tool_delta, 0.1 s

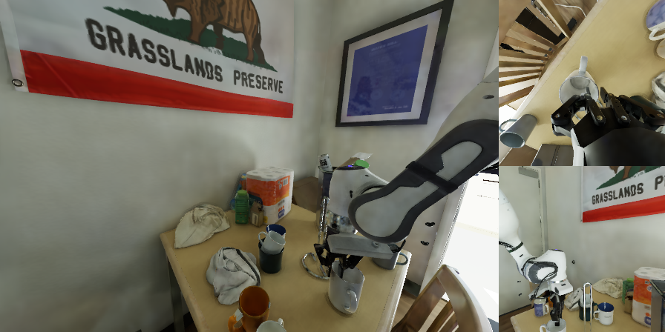R 277 432 418, 0 100 -1, -99 1 16, 31. Camera 544, 0 21 98, 100 -1 0

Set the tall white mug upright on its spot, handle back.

R493505506502499502501
